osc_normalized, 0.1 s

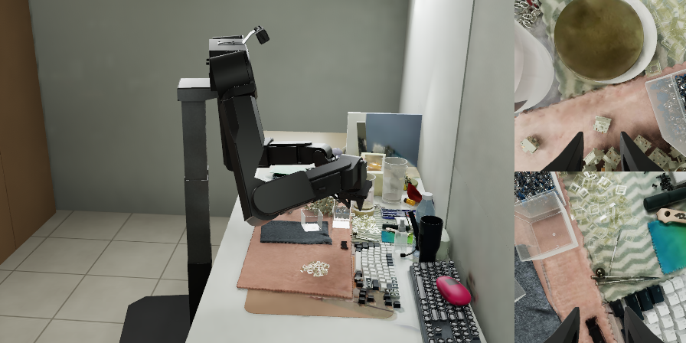R 482 -190 117, 22 36 -91, 85 -53 0, 32. L 494 47 44, 38 -26 -89, -50 -87 3, 26. Base. Camera 66 -1755 810, 7 94 -34, 100 -8 0

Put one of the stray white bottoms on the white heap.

[0.000, 0.000, 0.000, 0.000, 0.000, 0.000, 0.34, 0.012, -0.006, -0.008, -0.006, -0.012, 0.002, 0.49, 0.000, 0.000, 0.000]
